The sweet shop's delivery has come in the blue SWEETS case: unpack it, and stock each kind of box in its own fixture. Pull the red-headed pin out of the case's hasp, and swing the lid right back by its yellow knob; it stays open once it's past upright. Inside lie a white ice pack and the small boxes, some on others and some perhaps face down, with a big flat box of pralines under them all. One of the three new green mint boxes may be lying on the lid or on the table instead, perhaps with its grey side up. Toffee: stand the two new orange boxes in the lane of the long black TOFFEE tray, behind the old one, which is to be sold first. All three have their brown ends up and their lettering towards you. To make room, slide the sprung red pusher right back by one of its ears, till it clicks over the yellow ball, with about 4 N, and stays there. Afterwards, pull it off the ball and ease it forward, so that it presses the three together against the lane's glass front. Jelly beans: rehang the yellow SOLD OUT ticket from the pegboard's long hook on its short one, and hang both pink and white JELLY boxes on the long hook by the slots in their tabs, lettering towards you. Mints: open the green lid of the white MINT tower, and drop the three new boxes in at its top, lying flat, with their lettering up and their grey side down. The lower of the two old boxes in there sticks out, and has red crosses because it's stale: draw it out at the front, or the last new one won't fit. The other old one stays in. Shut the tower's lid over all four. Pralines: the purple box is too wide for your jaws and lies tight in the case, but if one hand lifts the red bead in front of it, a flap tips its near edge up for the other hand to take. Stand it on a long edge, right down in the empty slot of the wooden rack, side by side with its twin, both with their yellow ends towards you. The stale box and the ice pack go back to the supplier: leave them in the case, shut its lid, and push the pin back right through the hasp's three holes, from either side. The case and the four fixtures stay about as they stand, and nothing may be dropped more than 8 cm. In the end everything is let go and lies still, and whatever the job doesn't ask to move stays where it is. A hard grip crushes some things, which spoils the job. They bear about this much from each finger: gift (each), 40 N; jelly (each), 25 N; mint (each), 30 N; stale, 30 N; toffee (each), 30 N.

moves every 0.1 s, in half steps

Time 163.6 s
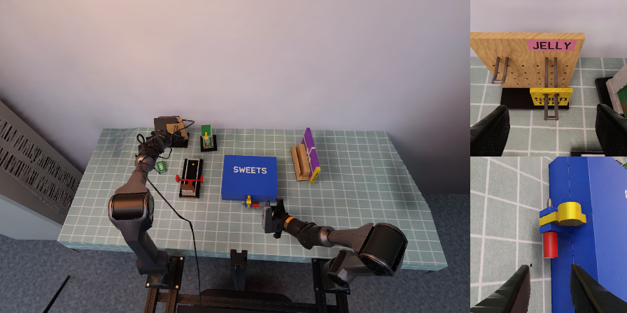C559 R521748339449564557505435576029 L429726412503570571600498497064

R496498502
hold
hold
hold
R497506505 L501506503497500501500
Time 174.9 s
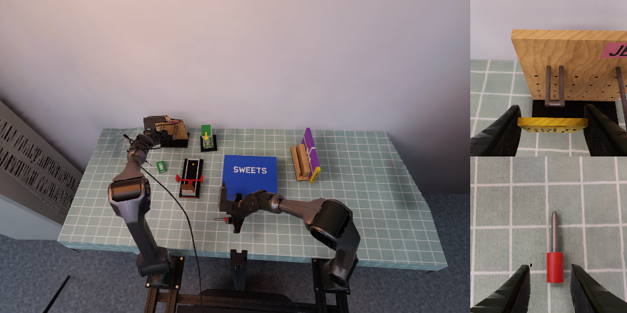C559 R487755333456590502506500600029 L414737422501570571600499499045

R505486506
R504488505
R504490505
R504490505
R504490505
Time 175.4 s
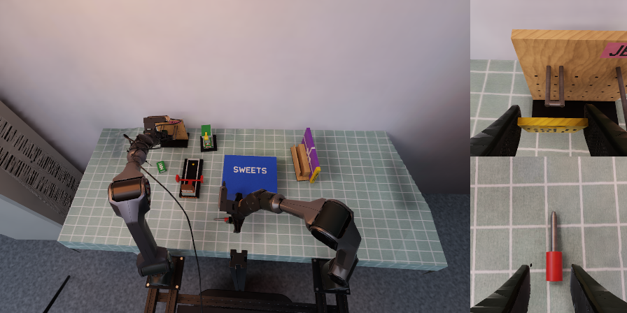C559 R487755334456590503506500600029 L414737422501570571600499499045

R504492505
R503494502
hold
hold
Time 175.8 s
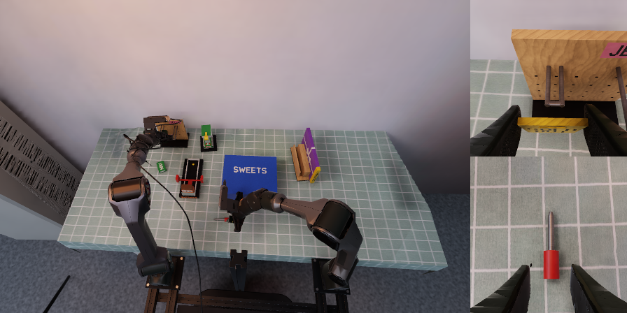C559 R488754334455589503506500600029 L414737422501570571600499499045

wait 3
L500500500502500501500
L501500503
L501500506
L502500511
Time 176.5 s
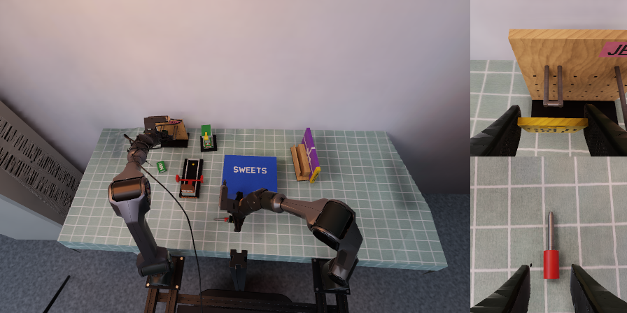C559 R488754334455589503506500600029 L415737422502570571600499499045

L501498516
L500496517
L499496519
L499498516
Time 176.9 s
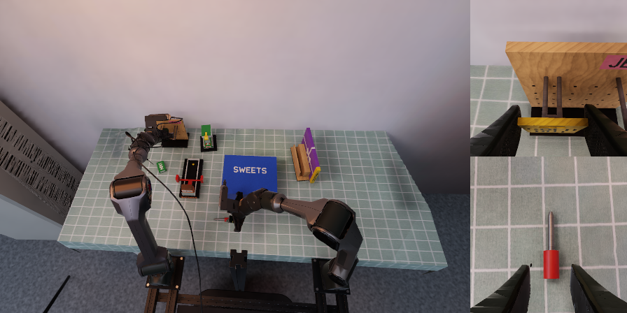C559 R488754334455589503506500600029 L415737425501570571600499499045

L500498514
L500500510
L503500507
hold
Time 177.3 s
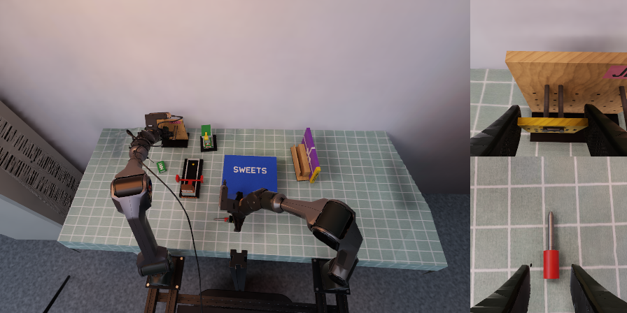C559 R488754334455589503506500600029 L415737427501570571600499499045

hold
hold
hold
R510494500502504501500 L499498504
R520488502501508503500 L500500507
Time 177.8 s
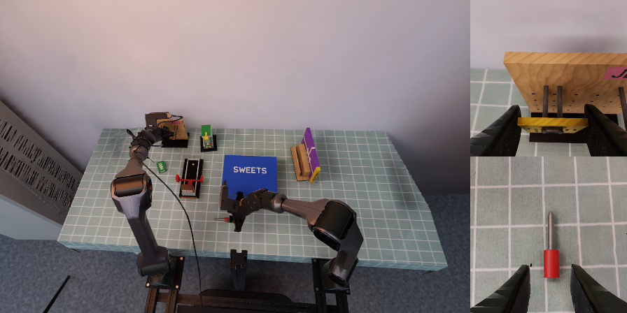C559 R488753334455589503506500600029 L415737427501570571600499499045

R545476504502518504500 L500500514
R562466509505528506500 L501502520
R554470510507526505500 L500500517
R555466511508528506500 L500502510
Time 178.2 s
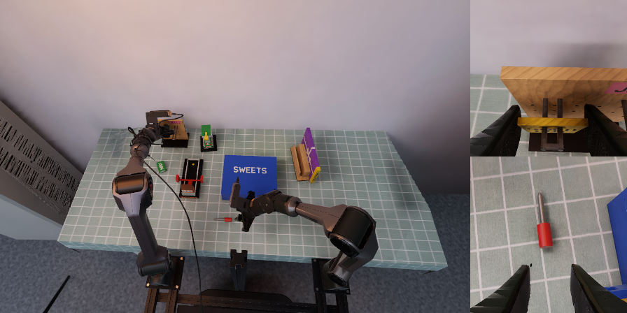C559 R497748334454588510519498598029 L415738430501570571600499499045

R561464513508530506500 L501504506
R567460512507532507500 L499504504
R570458514509532508500
R571456513509534508500
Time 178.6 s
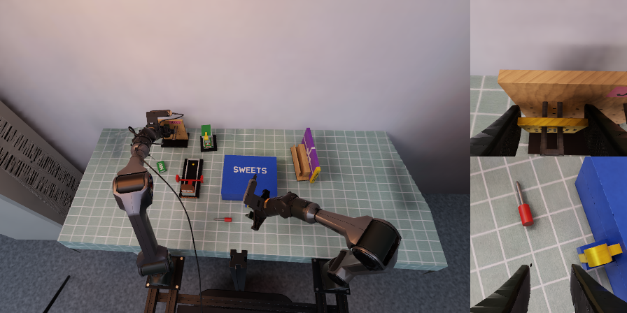C559 R507742335454586520533496594029 L415738430501570571600499499045

R570458511509532508500
R571458513507534507500 L500500500500502500514
R573458511507532507500 L500500500500502500511
R572460508507532505500 L500500500502502501506
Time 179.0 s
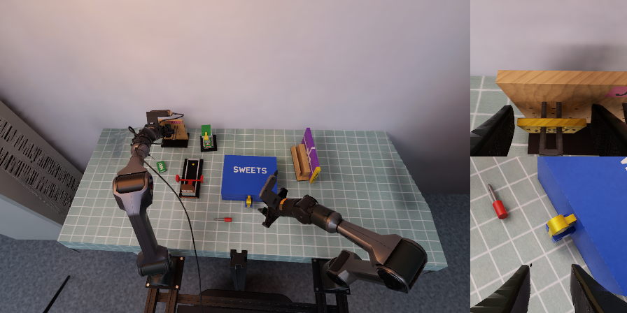C559 R518733337454583533550494586029 L415738430501570571600499499056

R574462505505532506500
R576462506505532506500
R574462505504530505500
R573462507505530503500 L495496497
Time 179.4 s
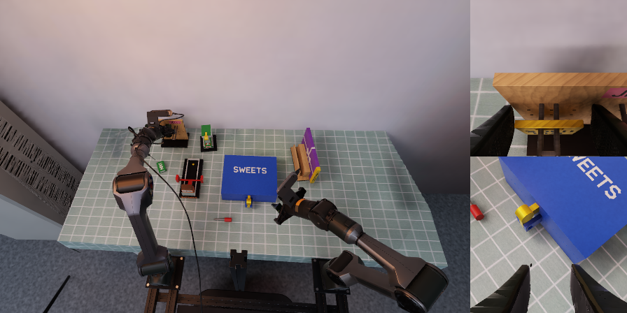C559 R532725339459579545567493574029 L416738431502570572600499498056

R576460506505532503500 L495492494
R574462505504532505500 L494488491
R579460505505534506500 L496464481
R580456507505534506500 L496442471
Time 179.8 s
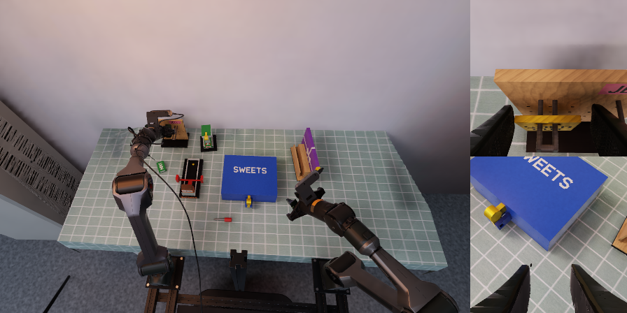C559 R545718340466576555580493559029 L416736429502570572600499498056

R566462506505528506500 L495436468
R547468506504520505500 L494444469
R519478504503510502500 L506470470497498501495
R505486503 L518490471496498499495
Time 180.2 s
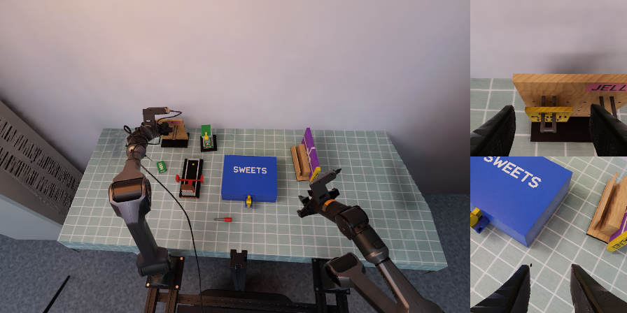C559 R553714340472575560587494549029 L416728426502569572600500498054

R499492504 L538502458493500500492
R497492505 L558506448493502500492
R495492504 L552500456497502501492
R495492504 L552498456499500502492
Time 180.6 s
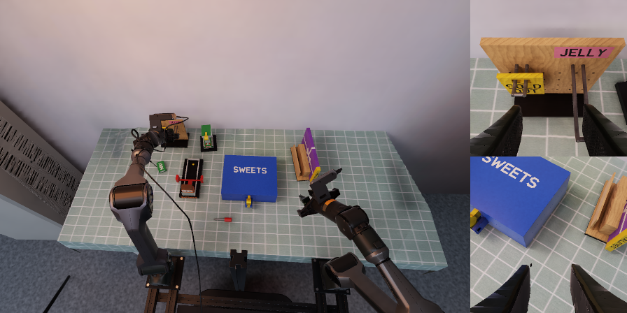C559 R553714340472575560587493549029 L423730417503573568600498498042

R498494503 L553496454499500502494
R498496503 L562498445
L566500443497500501500
L566500443
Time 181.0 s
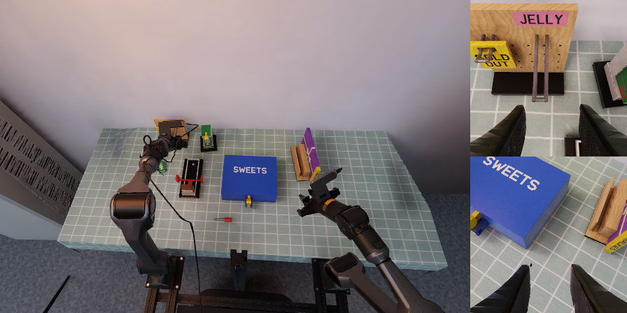C559 R553713340472575560587493549029 L432731409503575567600499498038

L566500443497500501500
L566500443
L567498444497502501500
L567500442
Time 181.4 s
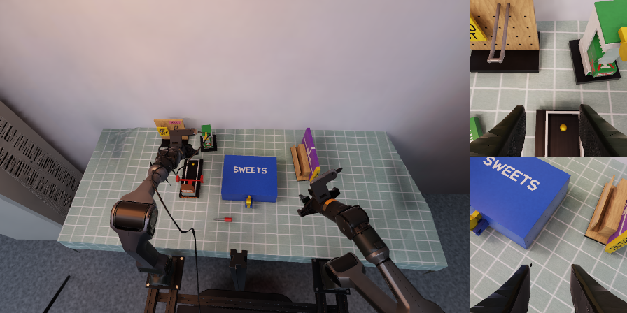C559 R553713340472575560587493549029 L443732400502576564600499498038

L567500442497500501500
L566504439494500501500
L565506438493500503500
L539502457
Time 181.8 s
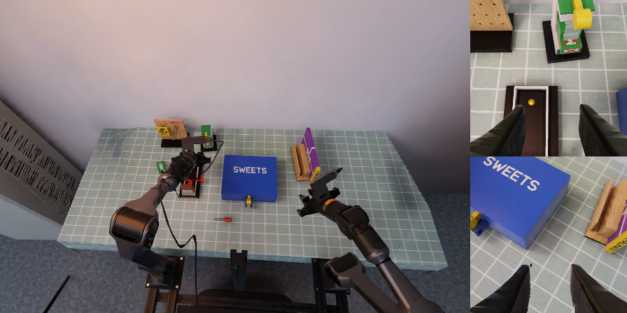C559 R553713340472574561587493549029 L455732390503578563600499497038

L539502457
L546504451496500502500
L558506440494500501500
L560506437494500501500
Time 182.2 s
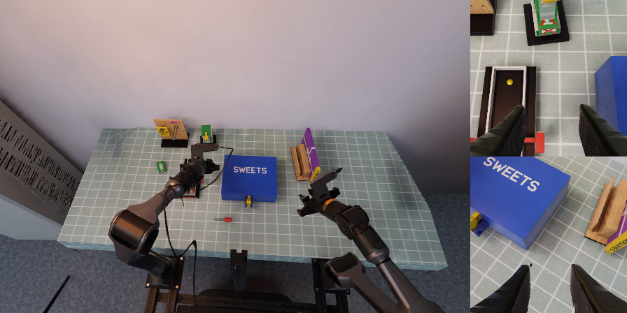C559 R553713340472574561587493549029 L465734381504580560600499496038

L560506437494498501500
L560506437494498501500
L557504438
L557504438496498502500
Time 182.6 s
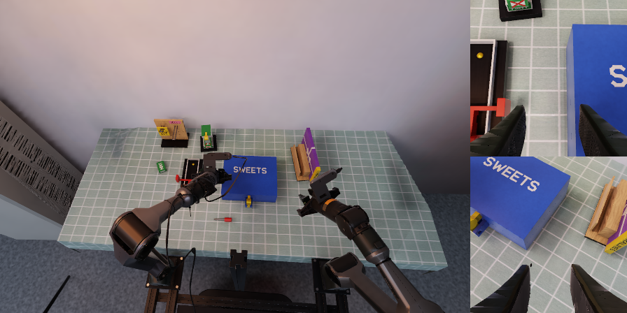C559 R553713340472574561587493549029 L476735371504582557600498496038

L557504438495498504500
L556504439495498504500
L560504441496498502500
L561506443496498502500
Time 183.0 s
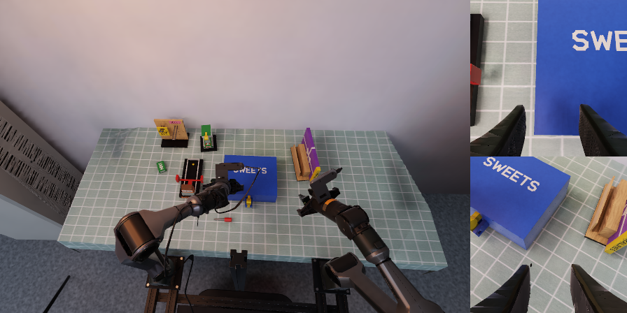C559 R553713340472574561587493549029 L487736361505584555600497495038

L561506443496498502500
L560504444496498502500
L556504446496498502500
L539504461
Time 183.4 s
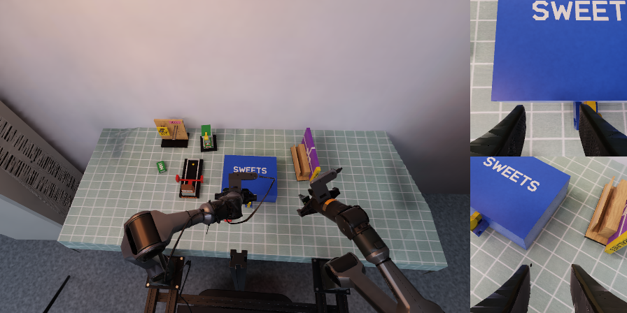C559 R553713340472574561587493549029 L496737352505585553600498494038

L531504468496498502500
L526504472
L526502472
L524502475498496503500
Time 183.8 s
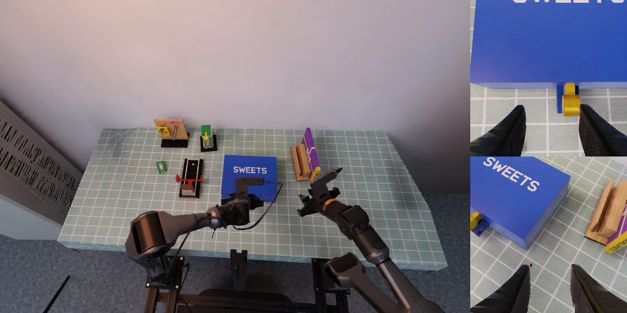C559 R553713340472574561587493549029 L502737347505586551600498494038

L519502479
L514502483
L510502485499498502500
L511502488
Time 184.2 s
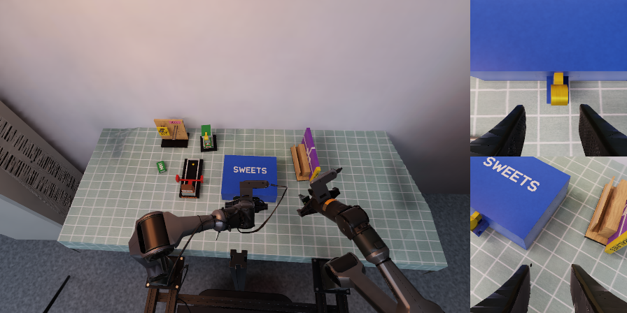C559 R553713340472574561587493549029 L505738344504586550600498494038

L511502488
L511502488
L507500490
L502500494
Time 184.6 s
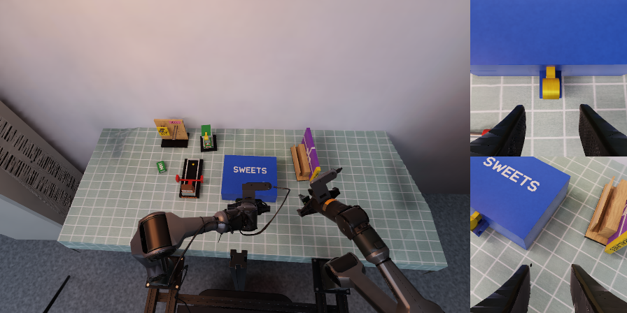C559 R553713340472574561587493549029 L507738342505586550600498494038

hold
hold
hold
L497506505
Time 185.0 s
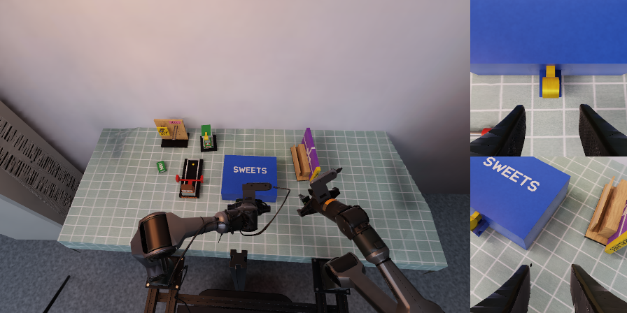C559 R553713340472574561587493549029 L507738342504587550600498495038

L497514512499496502500
L498530520
L500542532
L502552536
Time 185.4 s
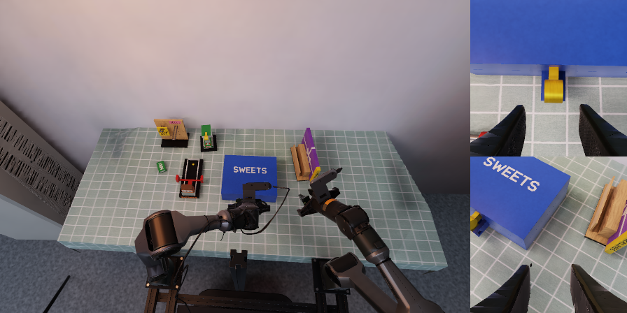C559 R553713340472574561587493549029 L507743344502587549600499497038

L501558537
L501552530
L500542524
L499526516
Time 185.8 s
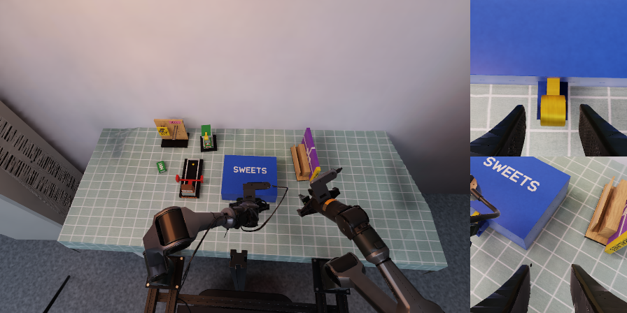C559 R553713340472574561587493549029 L507750348502587549600499497038

L497516512
L496510509
L497506508
L495504507
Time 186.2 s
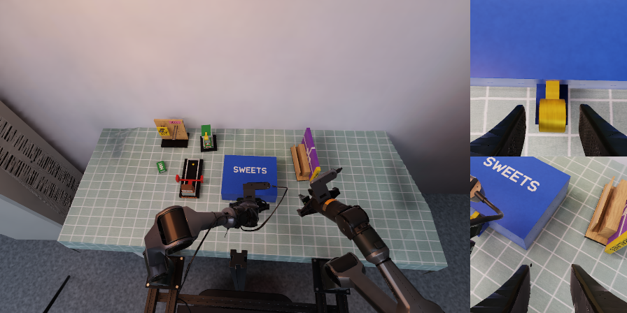C559 R553713340472574561587493549029 L508752348503587549600499497038

L495504507
L495504507502502501495
L495504507502502501495
L497502505502502501492
L498502503500500500492
